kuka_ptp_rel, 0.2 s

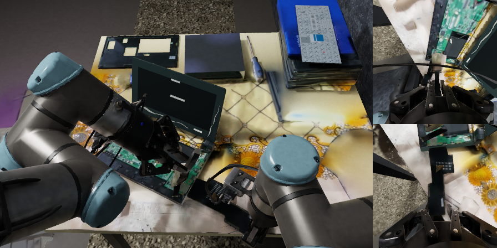R joints 103 -101 153 -143 -90 -223, 224 -108 22, 1 1 -100, 83 -56 0, 54. L joints 54 -96 143 -158 -122 62, 317 58 144, -6 -61 -79, 97 -22 9, 20. Camera 1 4 716, 59 7 -81, 4 -100 -6

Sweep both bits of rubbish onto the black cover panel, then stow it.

R: GRIP(14.8)
L: GRIP(0.0)
